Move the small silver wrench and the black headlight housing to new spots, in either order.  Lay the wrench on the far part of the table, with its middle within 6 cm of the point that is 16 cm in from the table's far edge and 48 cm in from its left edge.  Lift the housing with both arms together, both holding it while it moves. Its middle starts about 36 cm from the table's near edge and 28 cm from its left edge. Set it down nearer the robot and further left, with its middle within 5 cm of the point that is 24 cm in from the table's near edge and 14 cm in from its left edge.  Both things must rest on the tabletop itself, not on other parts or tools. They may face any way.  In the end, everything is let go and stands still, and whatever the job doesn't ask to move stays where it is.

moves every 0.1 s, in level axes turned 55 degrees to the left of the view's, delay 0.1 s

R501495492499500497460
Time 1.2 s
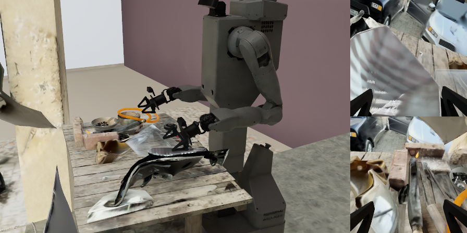C553 R525739538424535555558497582089e653729442 L452742434423537551543472586089e595730368

R501491483497500495460
R504483467496493488460
R510482455494486481475
R515489459495475479491
R517499469496468479500
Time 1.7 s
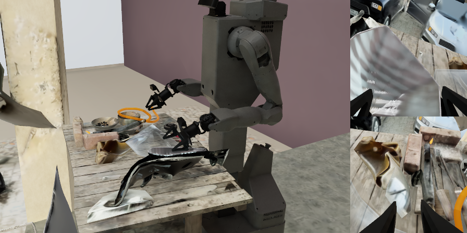C553 R528735523427554542545493589030e658728446 L452742434423537551543472586089e595730368

R520509471495460475500e565452666
R523512463493452470500e558398752
R528514457494442464500e538370778
R536519448494431456500e514342799
R546524444498420449500e487322808
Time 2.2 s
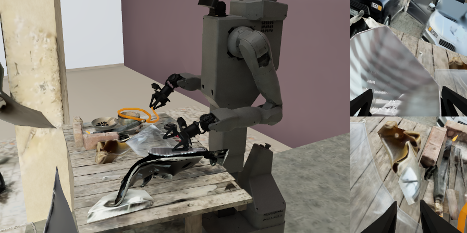C553 R528734517426563523523491597030e668724471 L452742434423537551543472586089e595730368

R557530441502410442500e459307811
R568537441510401436500e439307799
R581544443519393431500e421314783
R594554448529384429500e409321763
R607565453538376428500e399330742
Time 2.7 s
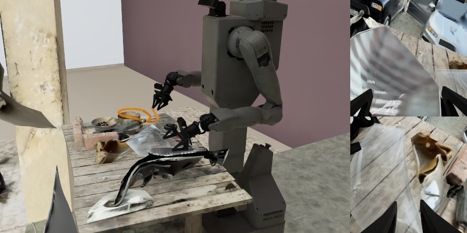C553 R519730503423564501493491599030e666718500 L452742434423537551543472586089e595730368

R620578459544366432500e398339718
R631591461549356435500e397350697
R641605465550346441500e400361677
R649618468551337448500e402372659
R655627474551333453500e405383642
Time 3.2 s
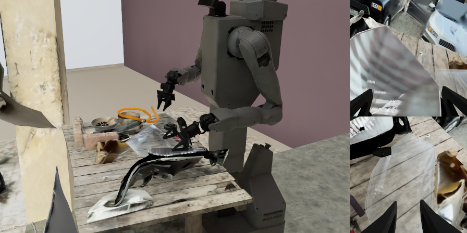C553 R512727488425564482465485593030e656711523 L452742434423537551543472586089e595730368

R660634479551330458500e408395626
R661633489550337459500e415402612
R662632498550343460500e422410599
R662632504550347462500e427419586
R661631509549351464500e431429575
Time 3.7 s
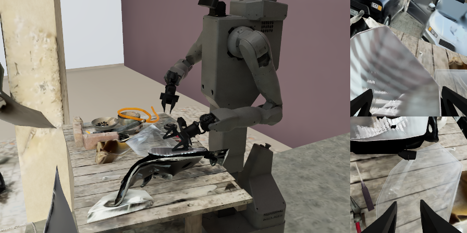C553 R513729477434566465439481577030e648701539 L452742434423537551543472586089e595730368

R658627516548359465500e437437564
R653623523546367466500e442445555
R647617528545376468500e448454546
R640610534543385469500e453461538
R630601538541396471500e458469531
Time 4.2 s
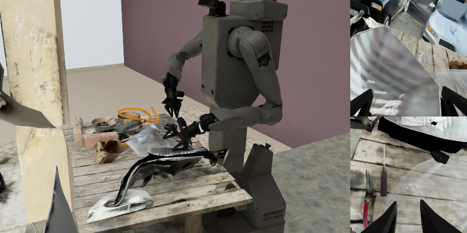C553 R521737470455573449413477544030e641692549 L452742434423537551543472586089e595730368

R618591542538408474500e464476524
R602578544534422477500e469482519
R579561544529439482500e476487513
R550539538521460488500e482492509
R517515523510482495500
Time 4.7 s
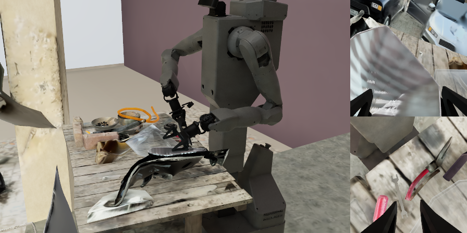C553 R554762480516593466408502461030e634685556 L452742434423537551543472586089e595730368

R495500504501496501500
R495497496
R499499494
R500500495
R500500495
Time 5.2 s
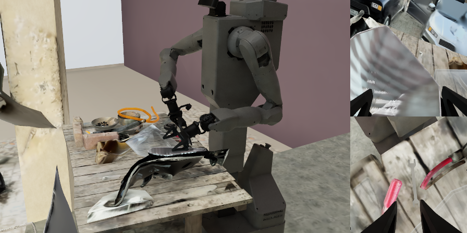C553 R552762483516594468409502459030e632684557 L452742434423537551543472586089e595730368

R500500496
R500500497
hold
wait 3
R501505496501499500492
R502509492501497500492
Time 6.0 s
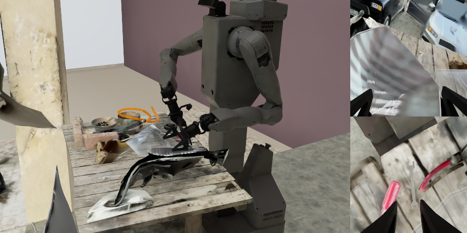C553 R552762482516593468409501458028e631685556 L452742434423537551543472586089e595730368

R504517485502495500500
R504523481503494500500
R504528483502495500500
R502530488501496500500
R501526495
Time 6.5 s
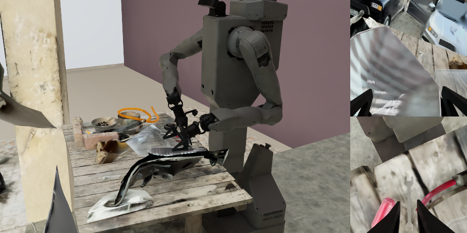C553 R554771473518594471413501450021e627691553 L452742434423537551543472586089e595730368

R500522498
R500515500e503510493
R500511501e504508493
R502506500
R502503500
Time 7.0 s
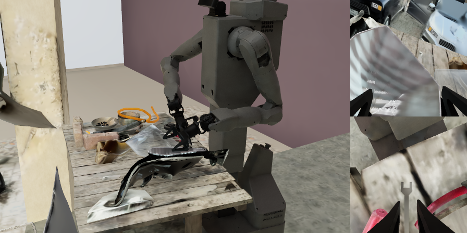C553 R554780472518594471414501450021e627695550 L452742434423537551543472586089e595730368

hold
R500501502
R499501502
R499501502
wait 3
R500503501
R499505502
R499507502
R500506501
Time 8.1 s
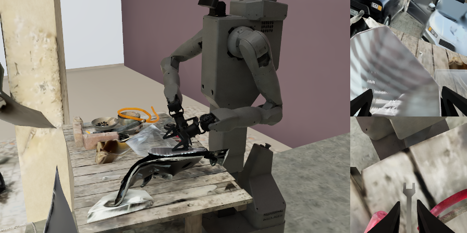C553 R554782473519594472414503449021e627696550 L452742434423537551543472586089e595730368

R500505500
R500505499
R500506499
R501506499
R501506498
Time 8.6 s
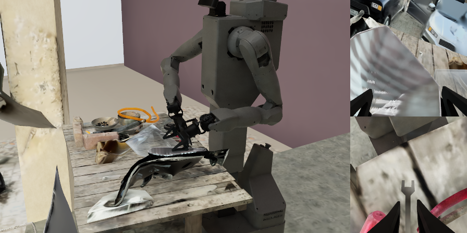C553 R554784474519594472414502449021e626697550 L452742434423537551543472586089e595730368

R502506499
R501506499
R500500500
hold
hold
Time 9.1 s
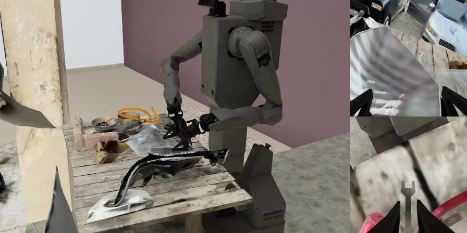C553 R554785474519594472414502449021e626697549 L452742434423537551543472586089e595730368

hold
R500501500500500500478
R500501500500500500478
R498501498499500501491
R498501496499500502494
R497501497499501502494
